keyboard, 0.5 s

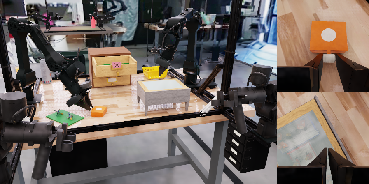R 110 343 1156, -32 94 7, 27 2 96, 0. L -226 472 1030, 58 81 -9, -15 0 -99, 20. Camera 503, 0 36 93, 100 0 0

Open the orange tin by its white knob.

R> d57 f2 s9 i1 q13 l5 L> x7
